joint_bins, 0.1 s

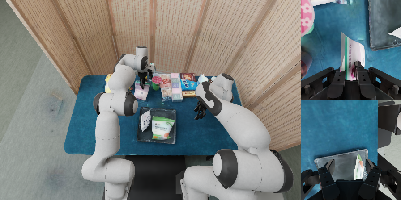R joints 2 -15 -7 -140 13 111 42, 388 -231 242, -22 26 -94, -96 9 25, 61. L joints 1 45 -12 -72 4 98 41, 651 149 134, -34 -3 -94, -94 10 33, 10. Camera -88 47 1193, 51 3 -86, 7 -100 1

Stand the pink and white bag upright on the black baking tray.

127 128 127 129 128 127 127 183 128 128 128 128 128 128 128 1
